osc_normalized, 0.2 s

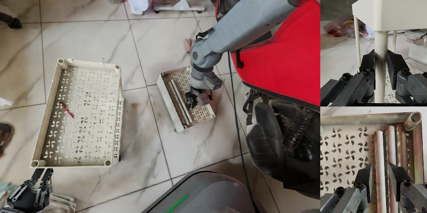R 283 -341 129, -37 8 -93, 20 98 0, 23. L 374 210 264, 65 -76 0, -76 -65 1, 14. Camera 255 19 772, 16 -34 -93, -56 -80 19

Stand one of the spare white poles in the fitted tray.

[-0.001, -0.006, -0.058, 0.000, 0.000, 0.000, 0.53, 0.000, 0.000, 0.000, 0.000, 0.000, 0.000, 1.00]
